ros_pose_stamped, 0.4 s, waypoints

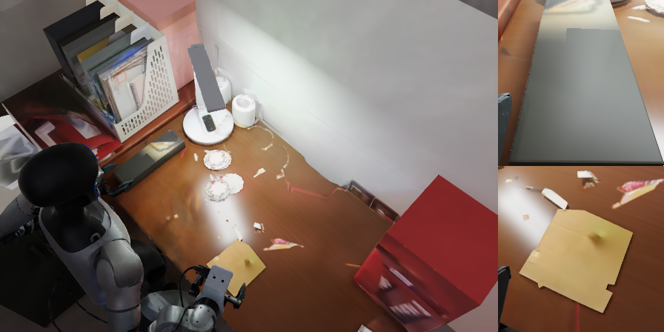R 160 -277 185, 74 34 -58, 38 -92 -6, 82. L 181 224 57, 99 -4 -15, -4 -100 0, 81. Camera -19 -541 1154, 38 39 -84, 71 -70 0
right_pose: {position: {x: 0.1597, y: -0.2771, z: 0.1845}, orientation: {x: -0.873, y: -0.158, z: -0.445, w: 0.117}}
right_gripper: {position: 0.0822}
left_pose: {position: {x: 0.1807, y: 0.2244, z: 0.0575}, orientation: {x: 0.758, y: -0.012, z: 0.652, w: 0.014}}
left_gripper: {position: 0.0812}

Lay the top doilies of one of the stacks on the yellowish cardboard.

right_pose: {position: {x: 0.1597, y: -0.2772, z: 0.1845}, orientation: {x: -0.874, y: -0.158, z: -0.445, w: 0.116}}
left_pose: {position: {x: 0.1836, y: 0.2271, z: 0.0822}, orientation: {x: 0.756, y: -0.003, z: 0.655, w: 0.011}}
left_gripper: {position: 0.0822}
